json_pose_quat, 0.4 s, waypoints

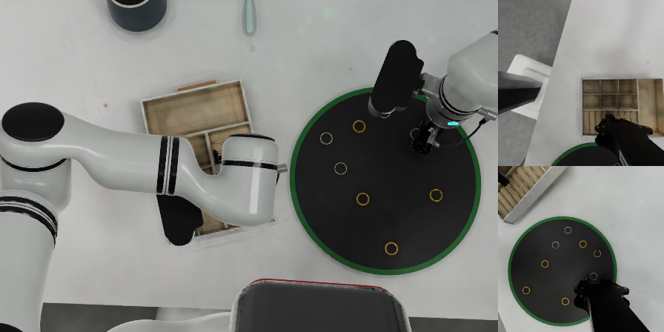R 363 -185 15, 0 -1 -100, 94 -34 0, 25. L 255 99 46, 13 4 -99, 94 32 14, 1. Camera 76 50 1067, 20 2 -98, 10 -99 0
{"right": {"position": [0.363, -0.185, 0.015], "rotation": [0.003, 0.820, 0.572, -0.004], "gripper": 0.025}, "left": {"position": [0.255, 0.099, 0.046], "rotation": [0.042, 0.579, 0.812, 0.056], "gripper": 0.001}}

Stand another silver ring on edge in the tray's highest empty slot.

{"right": {"position": [0.363, -0.184, 0.013], "rotation": [0.003, 0.818, 0.576, -0.004], "gripper": 0.019}, "left": {"position": [0.256, 0.099, 0.041], "rotation": [0.042, 0.583, 0.810, 0.056], "gripper": 0.000}}
